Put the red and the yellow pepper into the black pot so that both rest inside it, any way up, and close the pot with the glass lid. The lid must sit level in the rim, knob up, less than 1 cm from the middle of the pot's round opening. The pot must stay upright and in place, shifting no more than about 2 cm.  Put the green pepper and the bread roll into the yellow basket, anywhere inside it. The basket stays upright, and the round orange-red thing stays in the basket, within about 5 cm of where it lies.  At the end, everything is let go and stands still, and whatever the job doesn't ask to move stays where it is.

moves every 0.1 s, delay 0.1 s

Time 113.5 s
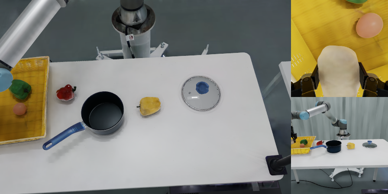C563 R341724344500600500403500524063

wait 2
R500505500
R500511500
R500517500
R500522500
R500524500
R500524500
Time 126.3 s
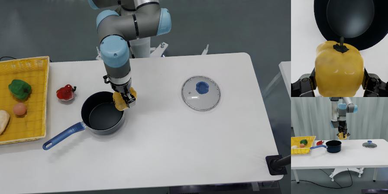C563 R476713354500600500553500415065

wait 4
R496503499499498498490
R484509494496495494490
R467515488491489489490
R449522484486484485490
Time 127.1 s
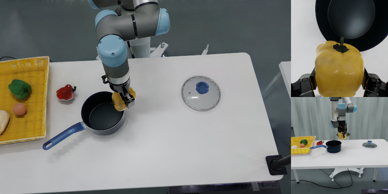C563 R474713353502600498554498416065

R436524482481481484490
R432521485479480485490
R441516489481483489490
R458511494486488493490
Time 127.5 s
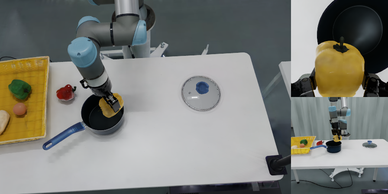C563 R461718348516598487564479426065

R474507497491493496490
R487505499495496498490
R494504500
R497503501
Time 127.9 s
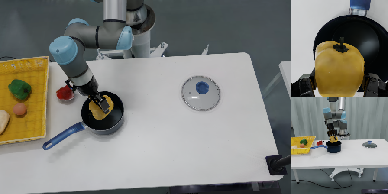C563 R453719347522595479568470434065

R499503501
R500502501
hold
hold
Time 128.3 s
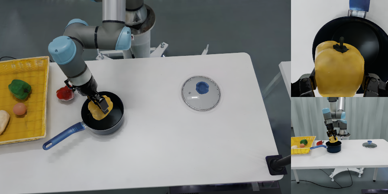C563 R453720347523595478569469434065

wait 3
R502505498
R503511497
R504516496
R505520495
R505522495
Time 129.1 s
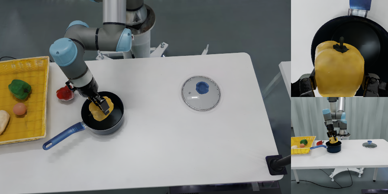C563 R453722347523595479569469434065

R505523494
R505524494
R505521495
R505521495
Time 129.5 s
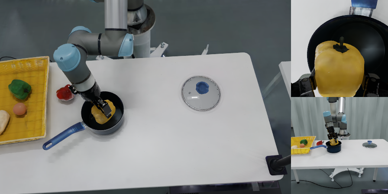C563 R454727345523595479569469434065

R505521495
R505522494
R505523494
R505524494
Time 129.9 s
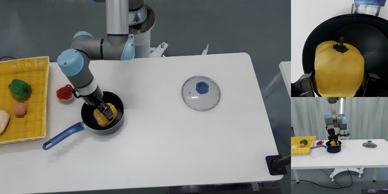C563 R456733344523595479569469434065

R506524494
R506524494
R505521495
R504518496
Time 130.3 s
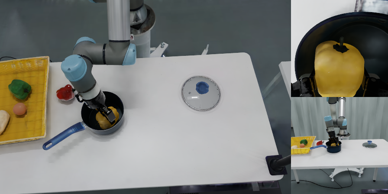C563 R457738343523595479569469434065

R503515497
R503510497500500500514
R502506498500500500510
R501503499500500500510
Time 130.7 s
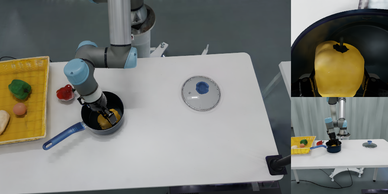C563 R458742342523595479568469434065

R501501499500500500510
R500501499500500500507
hold
hold
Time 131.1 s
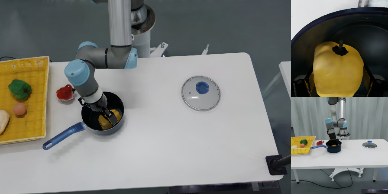C563 R458743342523595479568469434075

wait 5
R498490503
R496480505
R492463509
R488448512
R482440516
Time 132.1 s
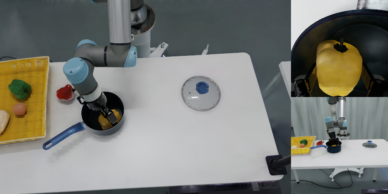C563 R457739343523595479569469434075

R478436519
R469438524500502500500
R462442527
R461451527500503500514
